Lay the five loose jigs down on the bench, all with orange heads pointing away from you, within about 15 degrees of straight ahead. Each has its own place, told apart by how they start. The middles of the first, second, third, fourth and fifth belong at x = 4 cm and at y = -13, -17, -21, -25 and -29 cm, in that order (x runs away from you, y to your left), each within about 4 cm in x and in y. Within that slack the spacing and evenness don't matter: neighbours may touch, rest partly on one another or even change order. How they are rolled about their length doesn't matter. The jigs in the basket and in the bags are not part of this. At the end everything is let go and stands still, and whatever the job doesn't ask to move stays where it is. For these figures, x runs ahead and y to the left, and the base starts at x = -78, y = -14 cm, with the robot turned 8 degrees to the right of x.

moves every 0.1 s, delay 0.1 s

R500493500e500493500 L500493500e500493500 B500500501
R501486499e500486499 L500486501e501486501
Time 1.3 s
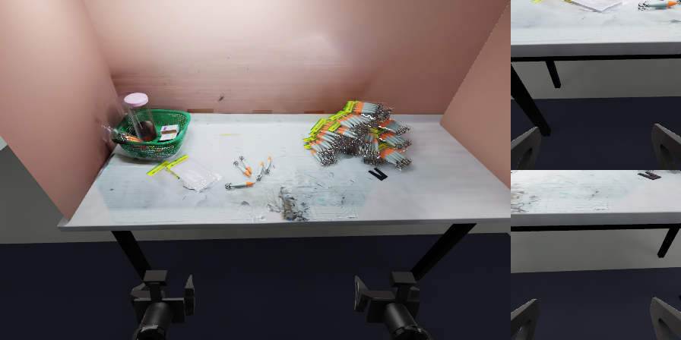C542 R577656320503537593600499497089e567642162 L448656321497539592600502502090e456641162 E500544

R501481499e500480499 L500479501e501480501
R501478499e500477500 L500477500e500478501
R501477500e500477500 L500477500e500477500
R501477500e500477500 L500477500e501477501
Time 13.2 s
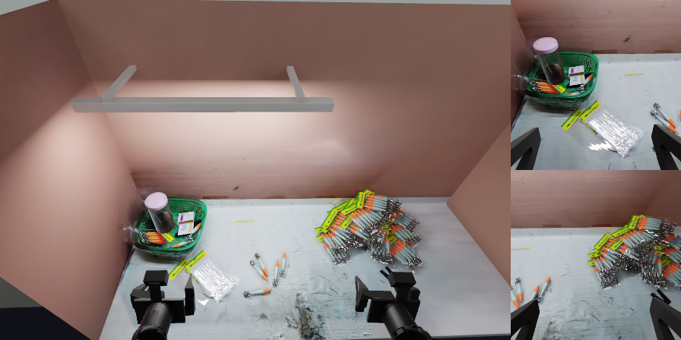C542 R577658323503537593600499497089e567644164 L449658323497539592600502502090e456644164 E500544

B520507500
B520507500
B519507500
B519507500
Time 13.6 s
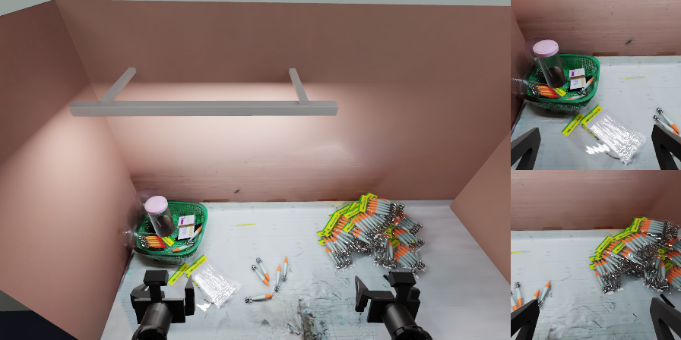C542 R578659325503537593600499497089e568645166 L450659325497539592600502502090e458645166 E500544

B519507500
B519507500
B519507500
B519507500
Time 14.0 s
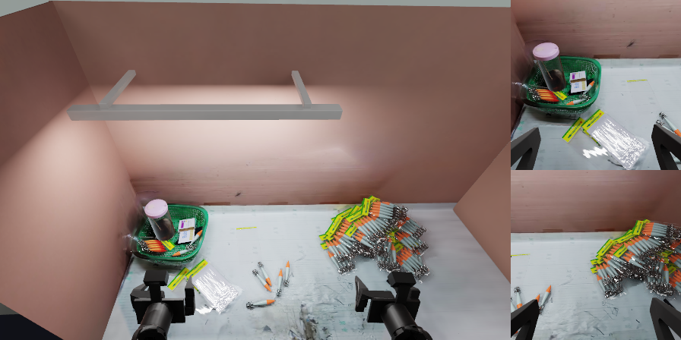C542 R575657321503537593600499497089e564644162 L447657322497539592600502502090e454643163 E500544

B519507500
B519507500
B520507500
B520506500
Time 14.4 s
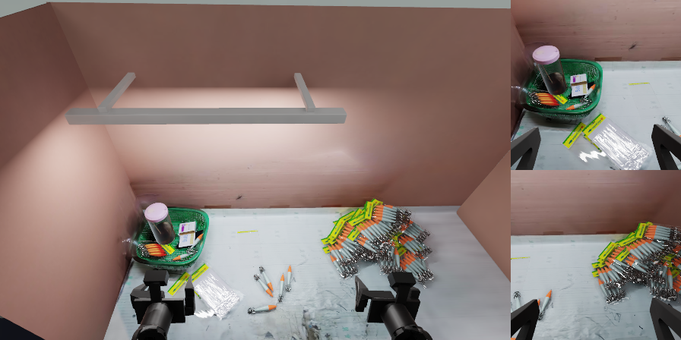C543 R577662327502537593600499498089e569649168 L449662326496539592600502503090e458648167 E500544

B520506500
B519507500
B519507500
B519507500
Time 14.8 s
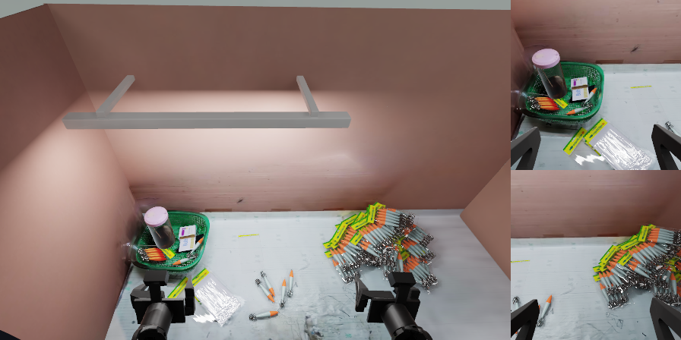C542 R582660324503537593600499498089e573647165 L454660324497539592600502503090e463646165 E500544

B519507500
B519507500
B519507500
B519507500
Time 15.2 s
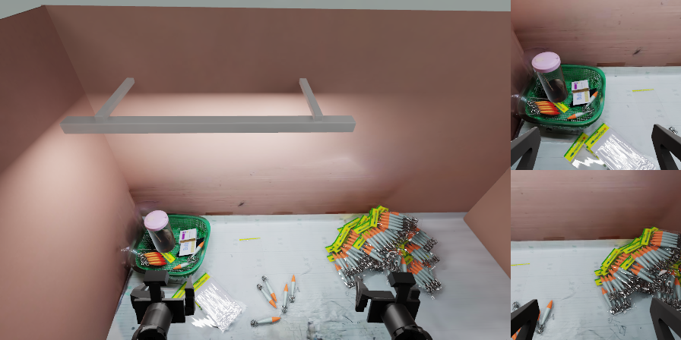C542 R578661324503537593600499498089e569647165 L450661324497539592600502503090e458647165 E500544

B519507500
B520507500
B520507500
R500498500 B520507500
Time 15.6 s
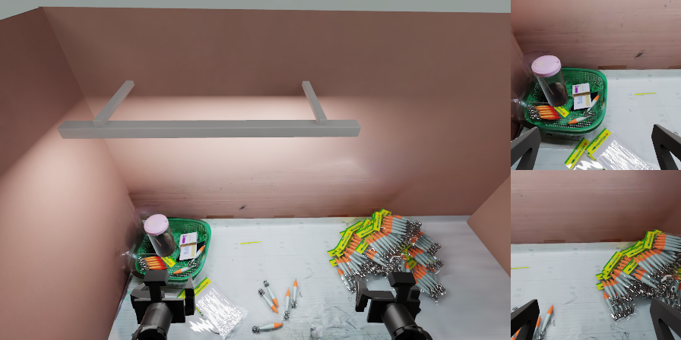C543 R578659323502537593600499498089e569646164 L450659322496539592600502503090e459645164 E500544

B519507500
B519507500
B519507500
B519507500
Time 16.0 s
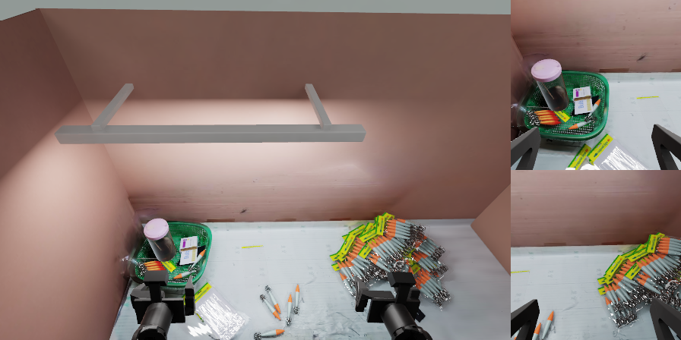C543 R579660325503537593600499498089e570647166 L451660325497539592600502503090e460646166 E500544

B519507500
B519507500
B519507500
B519507500
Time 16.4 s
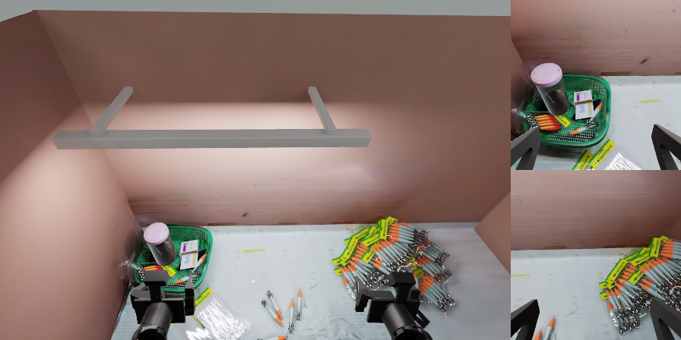C542 R582661324502537593600499499089e574647165 L454661322496539592600502504090e464647164 E500544

B520507500
B520507500
B520506500
B519506500
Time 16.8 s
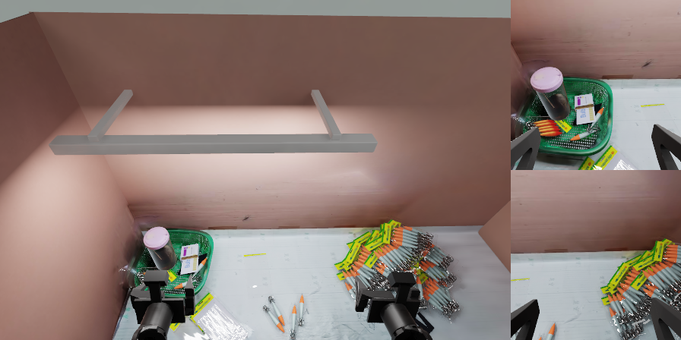C542 R578658323503537593600499497089e568645164 L450658323497539592600502502090e458644165 E500544

B519507500
B519507500
B519507500
B519507500
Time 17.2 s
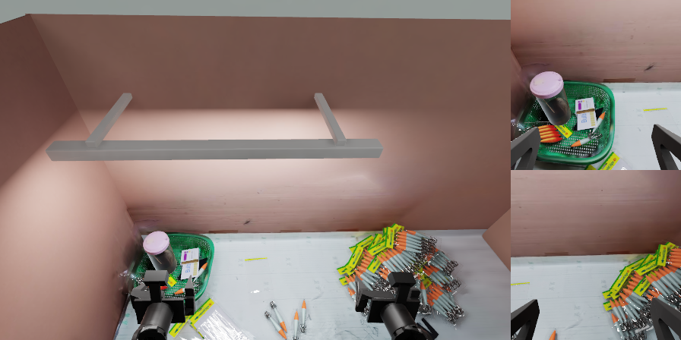C542 R578660325502537593600499498089e569647167 L450660325496539592600502503090e459646166 E500544

B519507500
B515505500
B510504500
B506503500
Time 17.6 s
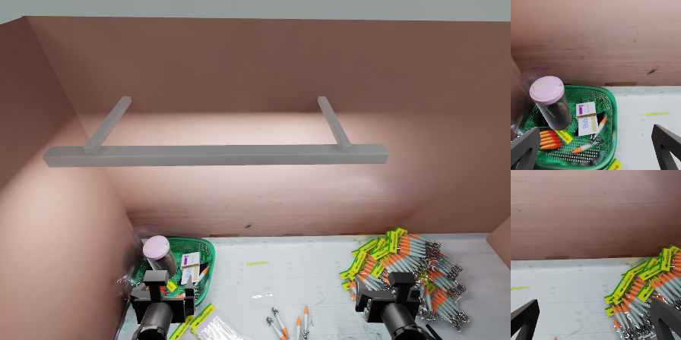C542 R577655328502537593600499498089e568642169 L449655327496539592600502503090e458641168 E500544

hold
hold
hold
E472607
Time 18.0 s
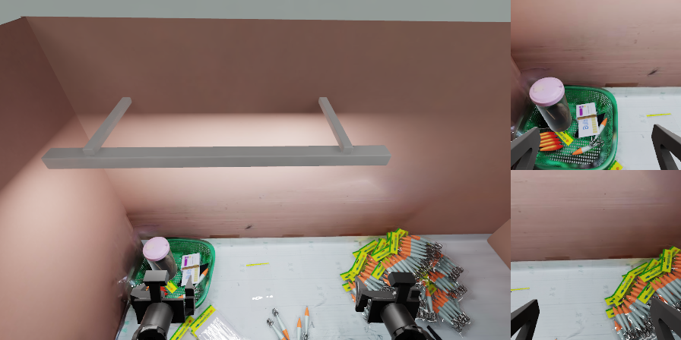C542 R580658323502537593600499498089e571645164 L452658322497539592600502503090e461644164 E499550

E472607
E485565
E499513
hold
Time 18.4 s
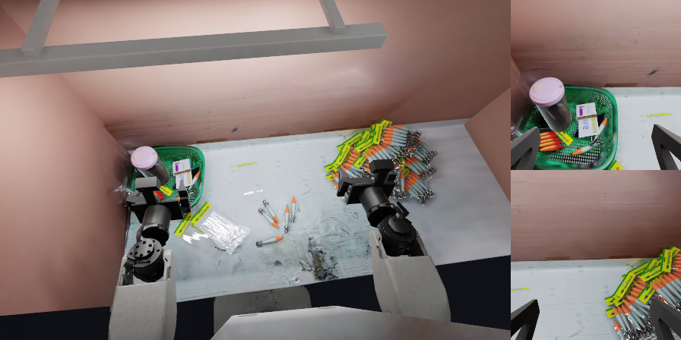C563 R571654330494537593600499507089e577641171 L443655317488539591599502512090e467641160 E494566

hold
R499499500499499500460
R498500499499498501460
R492505495496492500460
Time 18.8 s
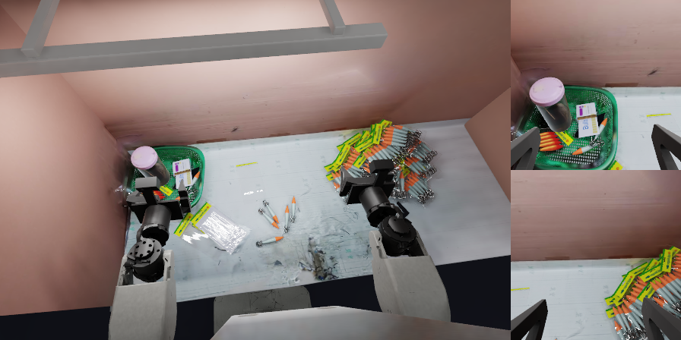C563 R571654330493537592600499508055e579641171 L443655317488539591599502512090e467641160 E494566

R485510491492486499479
R481518487489481496495
R486513490492485496500
R480518487490480496500
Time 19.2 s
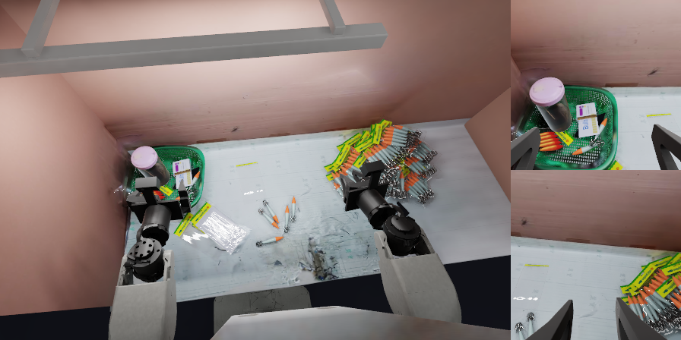C563 R564660326475548584596499529034e590640173 L443655317488539591599502512090e467641160 E494566

R470531481486471493500
R462544475482463489500e582487544
R461552474481458484500e588485563
R457561470480452481500e587484582
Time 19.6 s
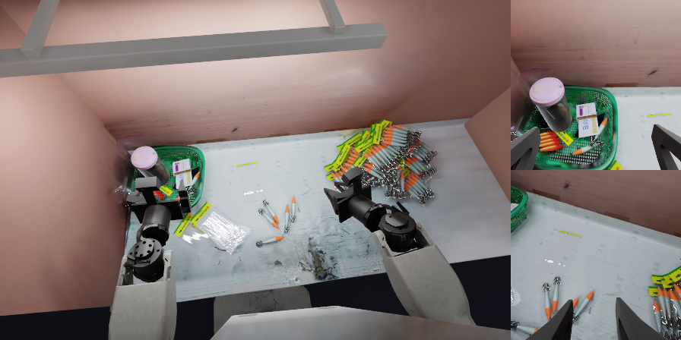C563 R552670319455561566583500556034e607638180 L443655317488539591599502512090e467641160 E494566

R454571465480447476500e581482599
R454578462481443472500e570482615
R457584461483440467500e554484625
R459589460486438463500e534487632
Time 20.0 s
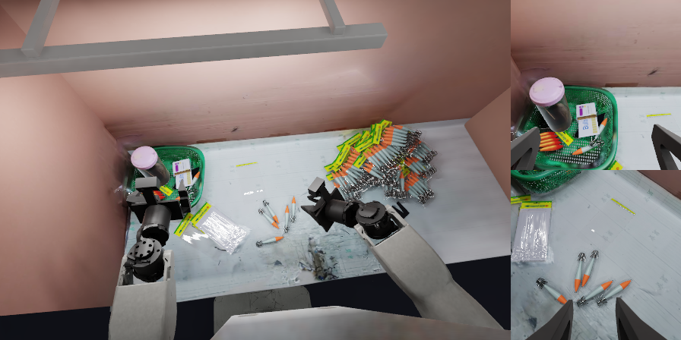C563 R536684311444574537555500584034e621637197 L443655317488539591599502512089e467641160 E494566

R460594457489435459500e516490633
R460600455491432456500e498493635
R466600458494434456500e487495626
R473599462497436456500e478497618
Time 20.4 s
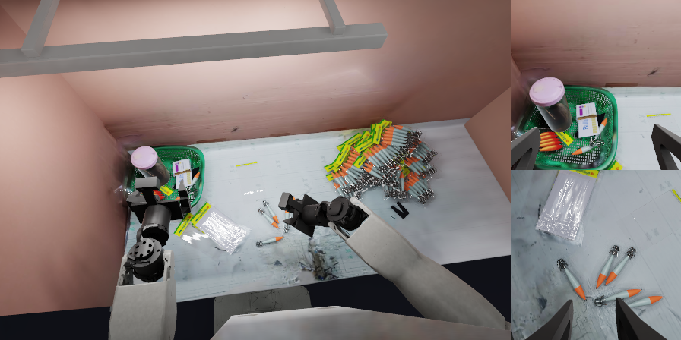C563 R524697304448584515525499597034e623637215 L443655317488539591599502512089e467641160 E494566

R483591469499444460500e476497602
R491581477501452465500e476497587
R500566486501461470500e479496571
R503549494502470477500e482497554
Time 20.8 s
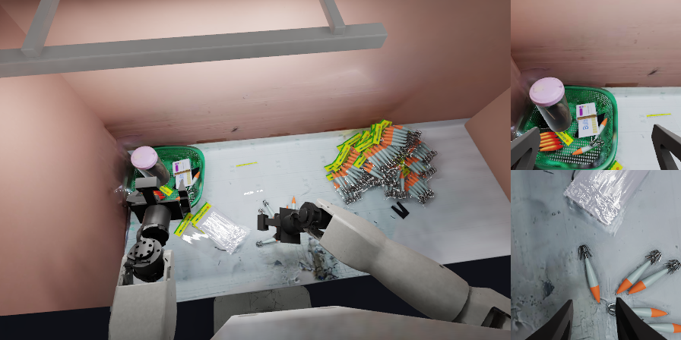C563 R518714296465593498492499600034e620638230 L443655317488539591599502512089e467641160 E494566

R505531502502480484500e486497539
R504513509502490491500e492497523
R501499511502498498500
R500496508
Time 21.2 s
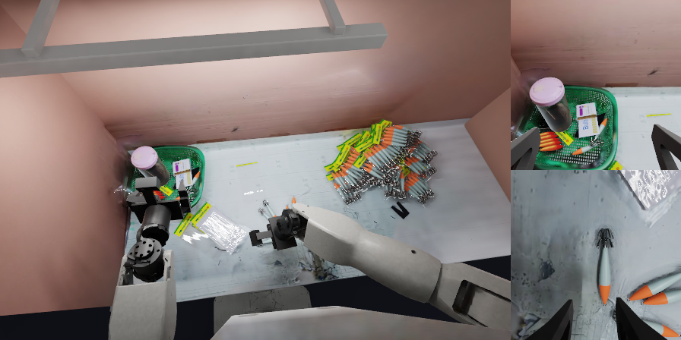C563 R519723295479598494475500597034e617638240 L443655317488539591599502512089e467641160 E494566

R500497502
R500497500
R500498500
R499498500
R499498500
R500498500
R500498500
R500498500
R500498501
R500498501
R500501501
R500505501
R500517501
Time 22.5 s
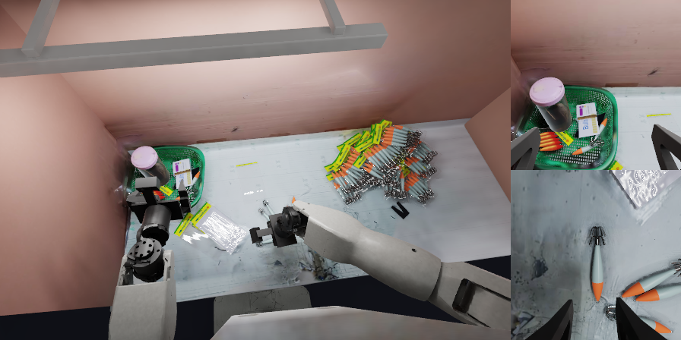C563 R519723296479598495474499597034e616638240 L443655317488539591599502512089e467641160 E494566

R500528500
R499537499499499499500
R498540497
R498535497
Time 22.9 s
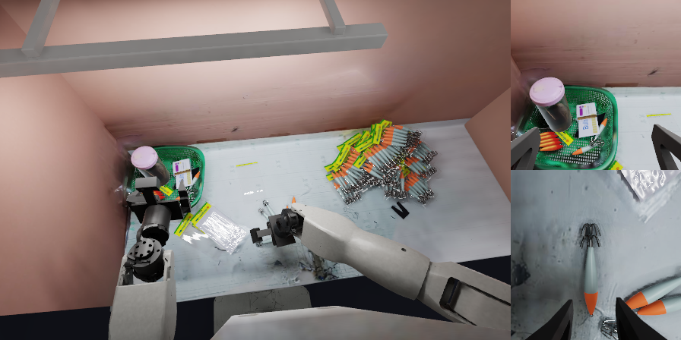C563 R519736297479598495473499596034e612640240 L443655317488539591599502512089e467641160 E494566

R497526499
R499515499
R499508498
R500502499500500500495
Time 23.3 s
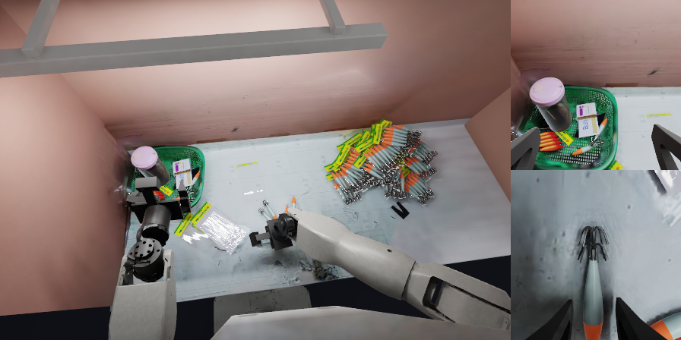C563 R519744297479598495473499596034e607642240 L443655317488539591599502512089e467641160 E494566

R499501498500500500495
R500500498500500500495
R500500499500500500495
R500500499500500500495
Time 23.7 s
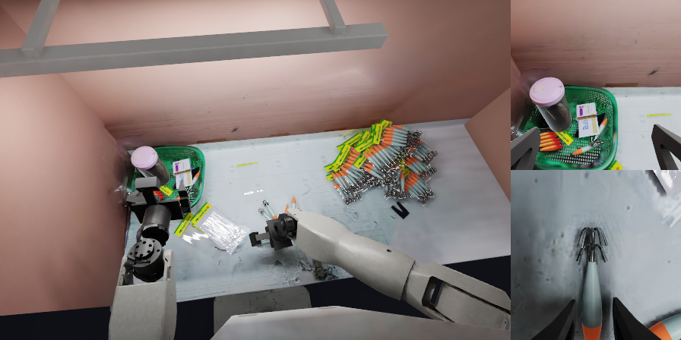C563 R519744297479598495473499596027e607642240 L443655317488539591599502512089e467641160 E494566

R500500499499500500495
R500499499499500500495
R500499499500500500495
R500498499500500500495
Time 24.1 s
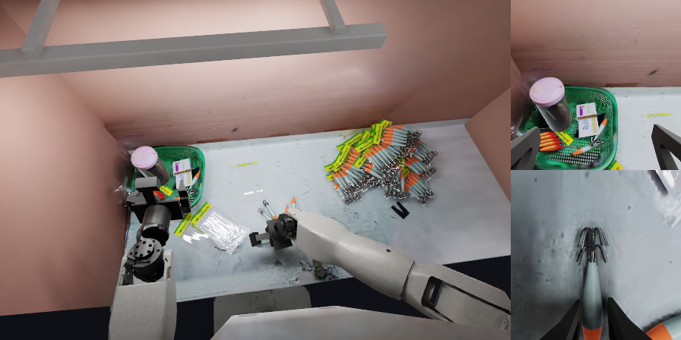C563 R519744297479598495473499596020e607642240 L443655317488539591599502512089e467641160 E494566

R500498499500500500495
R500498500500500500495
R501499500500500500495
R500498500500500500495
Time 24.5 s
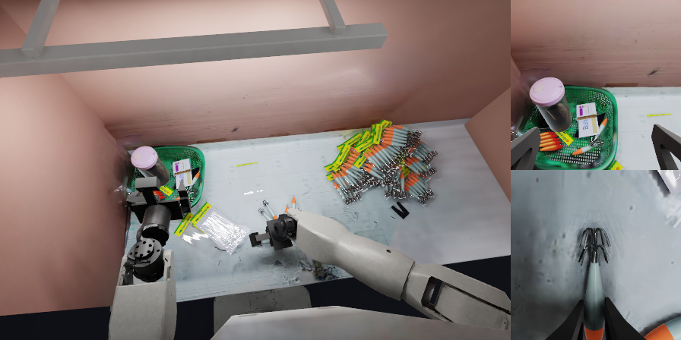C563 R519744297479598495473499596016e607642240 L443655317488539591599502512089e467641160 E494566

R500498500500500500495
R501494501500500500508
R502489501
R502482501
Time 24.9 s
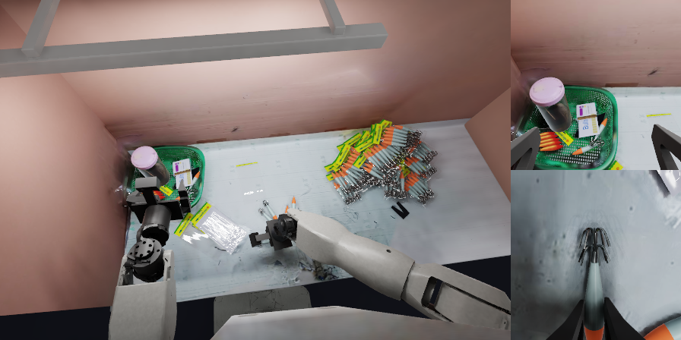C563 R518743297479598494472500596016e608642240 L443655317488539591599502512089e467641160 E494566

R505477502
R506480503
R506484504
R504491502
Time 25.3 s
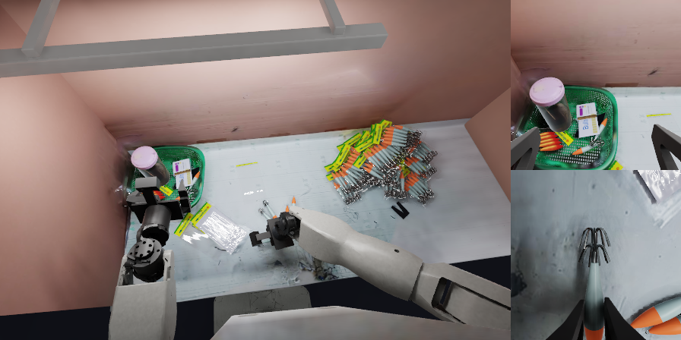C563 R519737296479598494472500596016e611641240 L443655317488539591599502512089e467641160 E494566

R502495501
R501497502
R501497502
R502497502
R502498501
R501498501
R501498501
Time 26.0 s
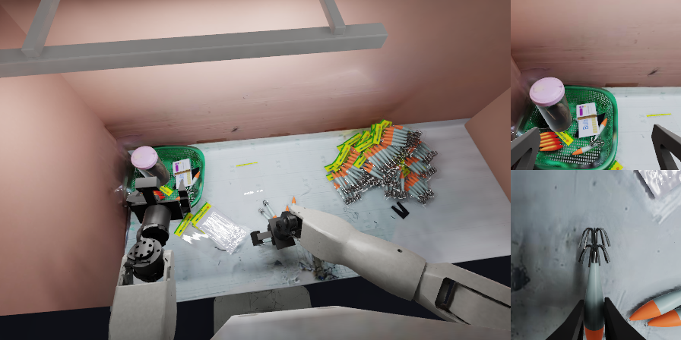C563 R520736296479598494472500596016e612640240 L443655317488539591599502512089e467641160 E494566

R500498500
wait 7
R500498500500497500490
R499497501500494500490
R496495503500479500490
R494495504501466500490
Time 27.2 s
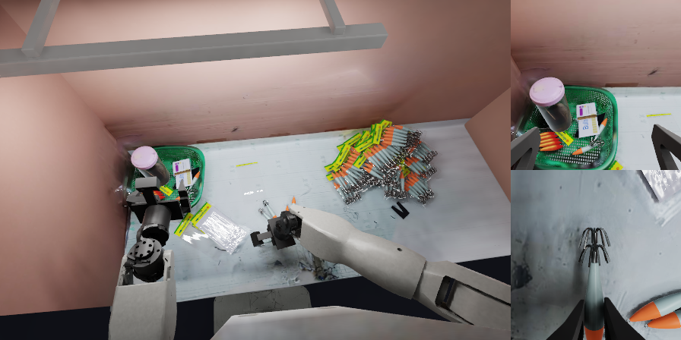C563 R519735295480597490460501592016e612639244 L443655317488539591599502512089e467641160 E494566

R493494511502456501490
R496494515502470501490
R495495516502465500490
R490497509501454500490
